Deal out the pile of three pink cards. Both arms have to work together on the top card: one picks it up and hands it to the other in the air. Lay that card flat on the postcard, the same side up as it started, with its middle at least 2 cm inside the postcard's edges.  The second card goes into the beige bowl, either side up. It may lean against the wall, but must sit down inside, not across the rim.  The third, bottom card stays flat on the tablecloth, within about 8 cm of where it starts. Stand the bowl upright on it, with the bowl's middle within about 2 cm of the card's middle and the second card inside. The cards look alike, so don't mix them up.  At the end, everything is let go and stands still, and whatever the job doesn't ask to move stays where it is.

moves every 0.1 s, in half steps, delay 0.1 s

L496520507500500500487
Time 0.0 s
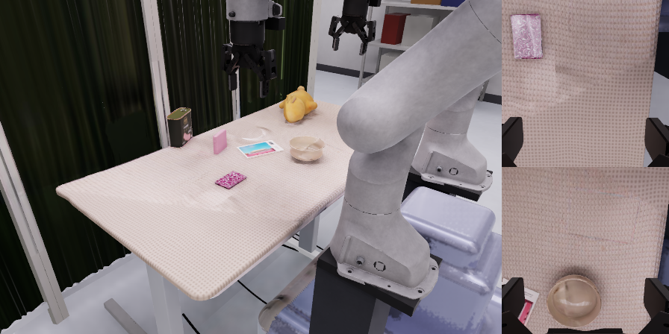C529 R578566556497600501577503436085e672486480 L499570460501600498578498437085e589484387

L491538515500500500487
L482570529500500500490
L480586537
L476598542
L476600542
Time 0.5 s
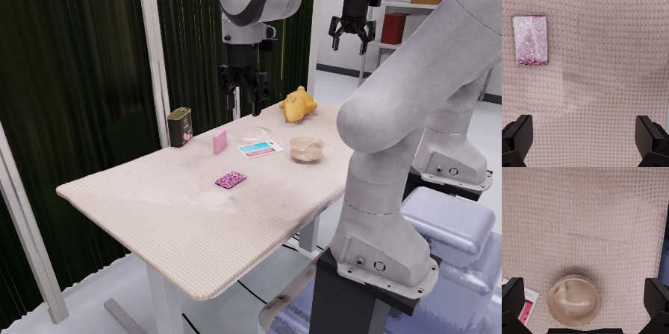C529 R578566556497600501577503436085e672486480 L495587466501600498577498437072e578480396

L475602544502498501500
L475602544
L474602545
L474600545502500501500
L473594544
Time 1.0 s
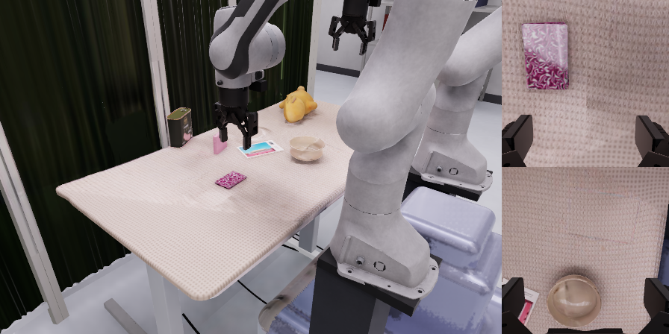C529 R578566556497600501577503436085e672486480 L489614477501600499578499437072e556478415

L475590541
L476572535
L481560531
L488536519
L492526514
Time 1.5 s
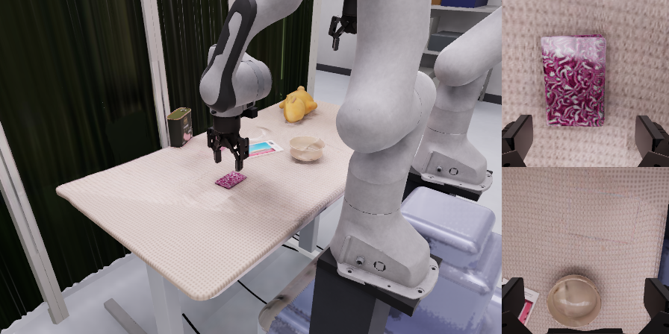C529 R578566556497600501577503436085e672486480 L485633485500600499578499437072e539484430

L496510507
L496504502
hold
hold
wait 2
L499506502502500501460
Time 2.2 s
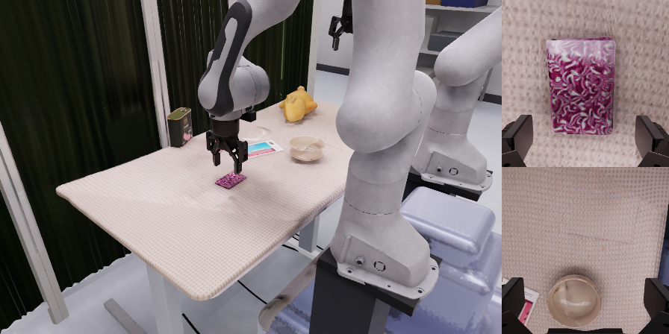C529 R578566556497600501577503436085e672486480 L484634486500600499578499437072e536485432

L501514503502500501460
L502524501501500498460
L501528503501500498467
L499522506500500500476
L500518504500500500485
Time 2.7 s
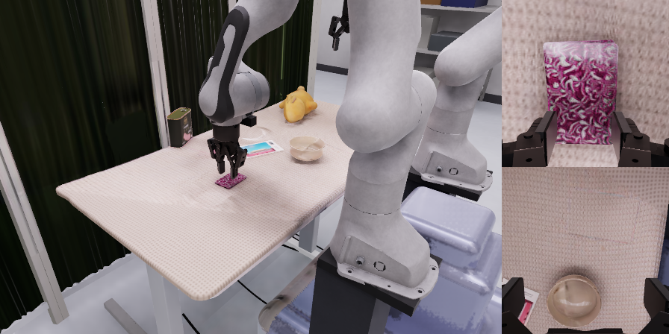C529 R578566556497600501577503436085e672486480 L484639486500600500578500437030e534487434

L499518502500498500495
L497520501
L497520501
L499516502
L493506496
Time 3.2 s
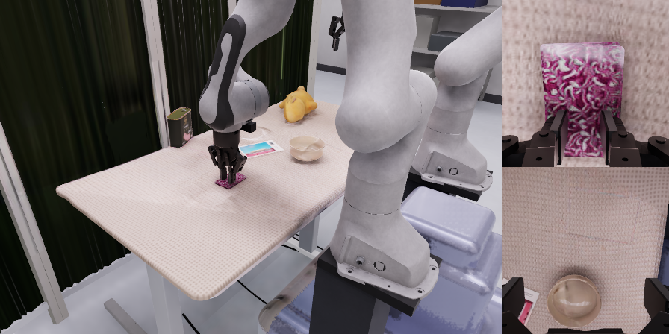C529 R578566556497600501577503436085e672486480 L484642487500600500578500438025e531489437

L491506488
L485506479
L484506476
L486506477
L495506485
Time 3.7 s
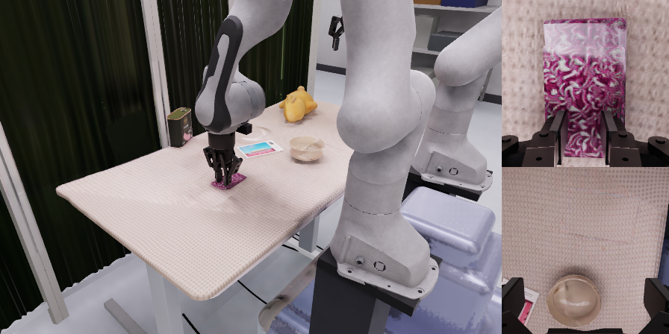C529 R578566556497600501577503436085e672486480 L480642483500600500578500438025e530489436

L497506489
L496504488
L493504484
L497496489
L503488495
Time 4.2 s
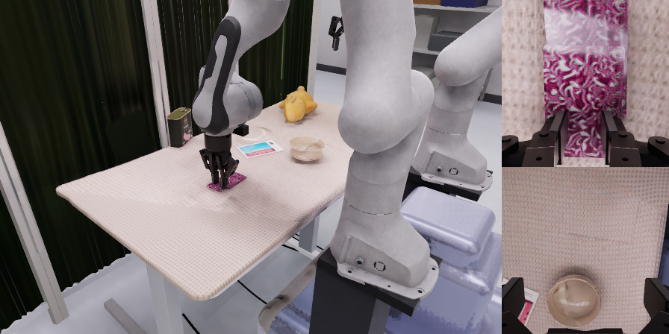C529 R578566556497600501577503436085e672486480 L478642480500600500578500438025e529489435

L506490499
L503494499
hold
hold
hold
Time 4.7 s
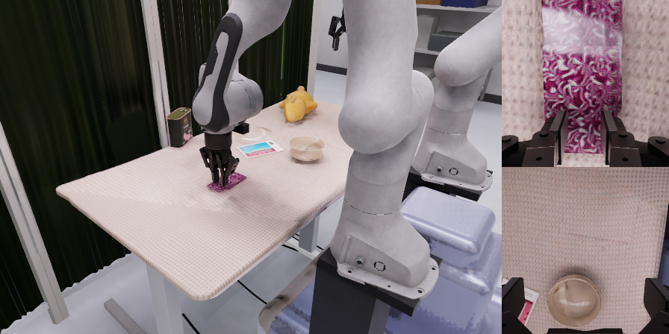C529 R578566556497600501577503436085e672486480 L479641480500600500578500438025e530488434

hold
L494502494500502500540
L487502490500502500540
L483506485500500500540
L484508488500500500531
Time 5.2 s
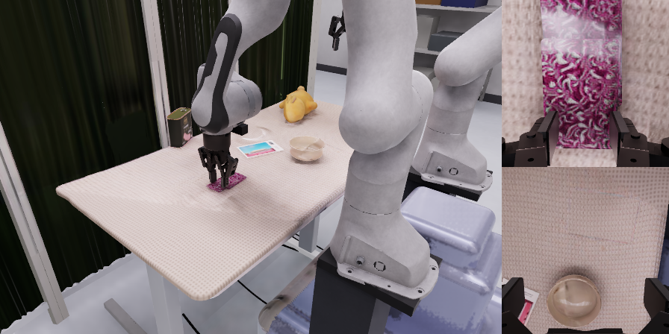C529 R578566556497600501577503436085e672486480 L477641478500600500578500437046e530489434

L487508490500500500522
L490506494500500500513
L493508496
L498514499
L497516501
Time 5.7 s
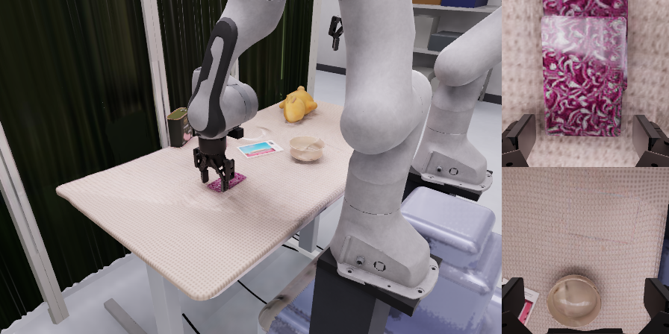C529 R578566556497600501577503436085e672486480 L475644477501600500578499437068e527490434

L497508501
hold
hold
hold
hold
L501498498500500500472
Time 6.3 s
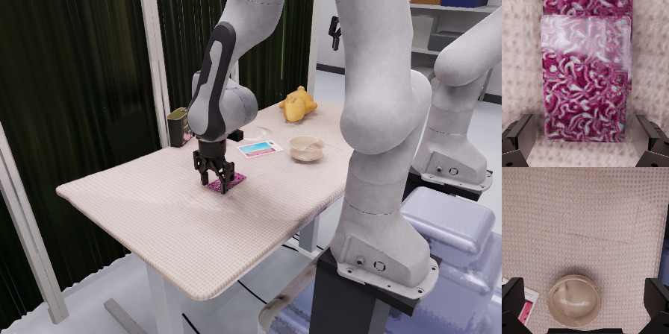C529 R578566556497600501577503436085e672486480 L475645477500600500578500437068e526491435

L501498498500500500472
L501498498500500500476
L500500500500500500485
L500500500500500500488
L500500500500500500488
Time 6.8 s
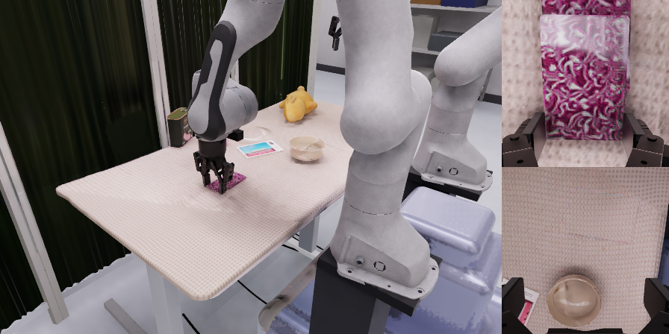C529 R578566556497600501577503436085e672485480 L475644477500600500578499437053e527490434

L500500500500500500488
R500500500500500500487 L500488500
R500500500500500500487 L500476500
R484510492496500502490 L502468504
R465518485495500504500 L506472506
R438534475491498506500 L509468512502500497490
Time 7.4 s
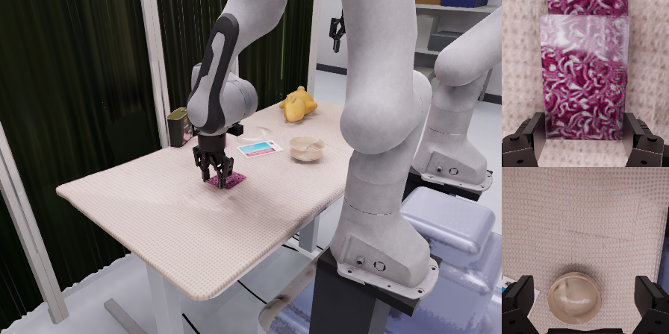C529 R575568554495600499577503436072e670484482 L475639477500600500578500437053e531488432

R424540471488498509500 L509458515
R412546467484500511500 L511446521505498496490
R410546467484500511500 L513446525505498496490
R407548464484498511500 L519454530505500496490
R406546463484498511500 L518458535505500496490
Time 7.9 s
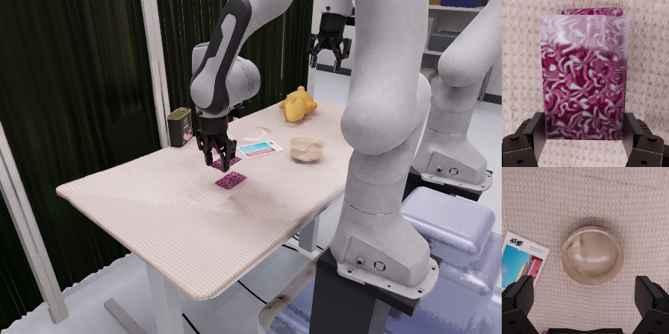C529 R554580545486598485578502437073e658479494 L478627483503600503578500438053e538483428

R407546464484498511500 L520462540506498494490
R407546464485498512500 L522466544506498494490
R406548465485498512500 L524472548506498494490
R406548465484498511500 L526478549509498494490
R406546465484498511500 L525484551509498494490
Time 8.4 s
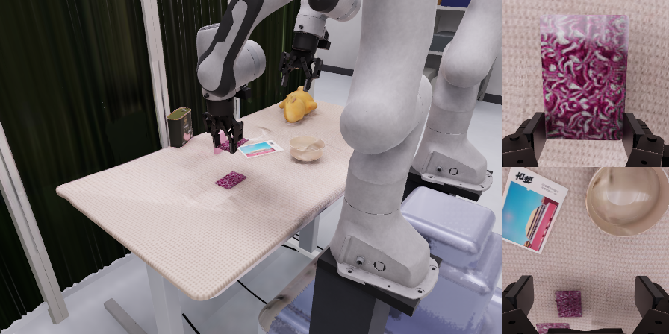C529 R530592535477593471579500438073e637478505 L484619495507599509579500439053e543482427

R406546465484498511500 L525486551506500494490
R412544464485500512500 L525488551506500494490
R415542466486500510500 L523490550506498494490
R429534475489498510500 L516494538506498494490
R441526477490498508500 L515494533505498496490
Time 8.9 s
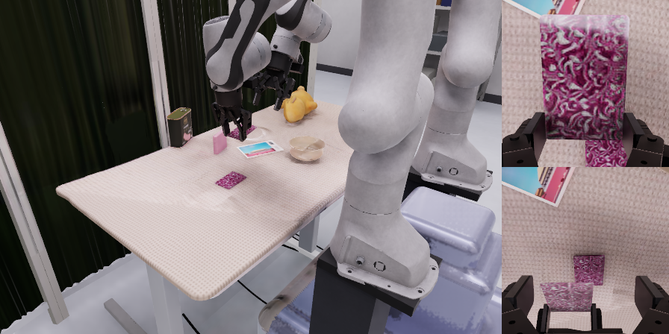C529 R508603526469586460579500439073e617482512 L490616507511598514579500439053e544482428

R461518487492500505500 L509494524
R475514491 L507496516
R488506497 L503500507
R494500499
hold
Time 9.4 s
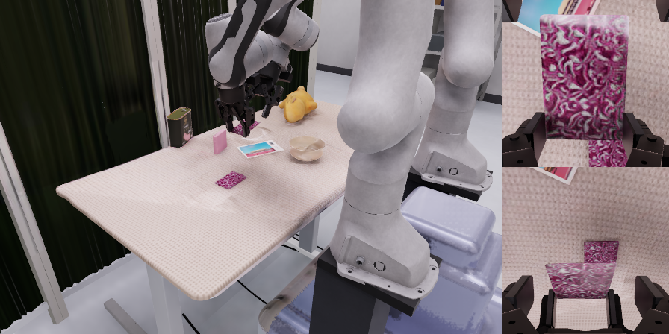C529 R502606524468584457580499439073e610485514 L491615510512598516580500439053e543482429

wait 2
R496508495
R493514493499500502500
R487526490
R486530489
R486526489
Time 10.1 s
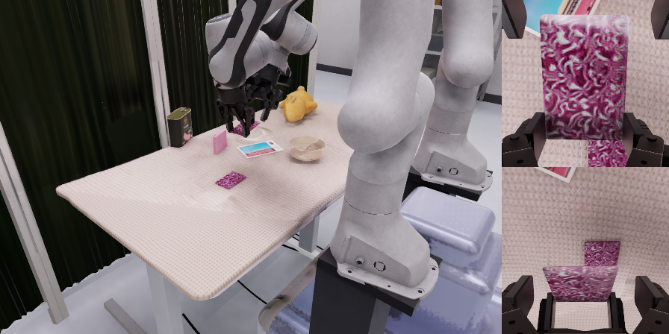C529 R501610523467584456580499439073e607486515 L491615510512598516580500440053e543482429

R489520491
R493510496
R497504501
hold
hold
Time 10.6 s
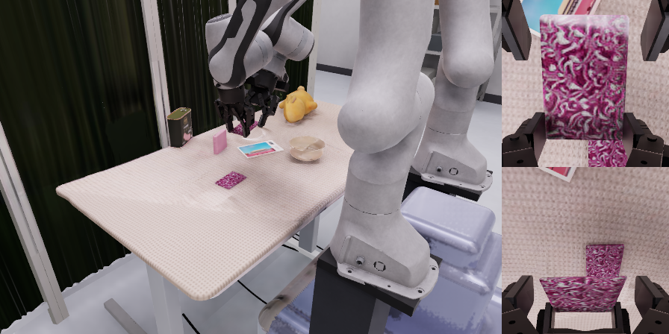C529 R499613521467584457579500439073e605488515 L491615510512598516580500440053e543482429

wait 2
R500502500499500502468
R500502500499500502468
R500502500499500502470
R498500499500500500479
R498500499500500500487
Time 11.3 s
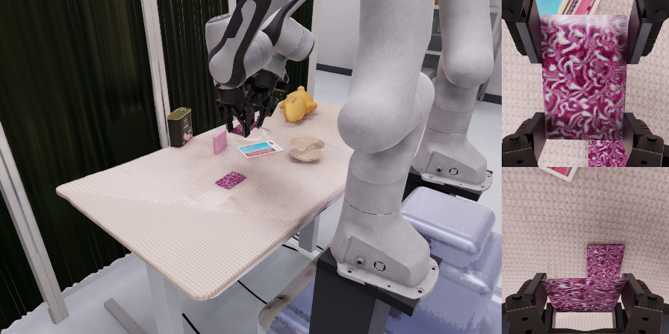C529 R499613521467583456579500439053e605488515 L491615510512598516580500440053e543482429

R498500499500500500488
R498500499500500500488 L500498500501500498520
R500498500 L502498501501500498520
L495496492501500498519
L487496483500502500510
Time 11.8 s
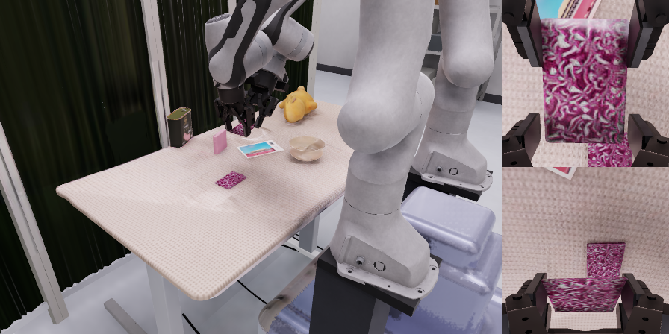C529 R499613521467583456579500439053e605488516 L491615510513598516580500440071e543482429

R508506517 L476498464
R514512530 L473500453497500501500
R522522551500502500490 L481516448491500506500
R525526562500504500490 L489528449488502511500
R528536569 L498542454485502512500
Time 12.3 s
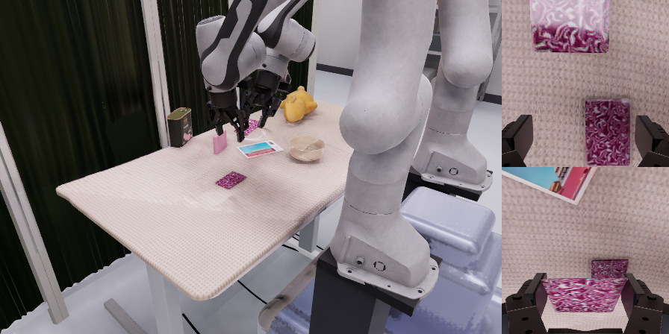C529 R503617531466584458578500438053e603489519 L486618499509599511579499439072e542482428

R531542568500504500490 L499548457486502510500
R526552561 L496550465489502510500
R518554554 L497548470491502511500
R510548537 L499540476493500507500
R506542528499502502490 L499532483495500504500
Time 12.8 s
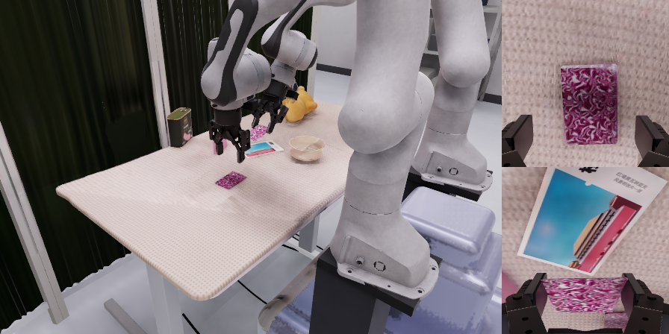C529 R510630546466584458577500436053e599493525 L486630491501600501578500438072e539484430

R502528515 L497522489
R501520510 L498516492
R498508503 L498506496
hold
hold
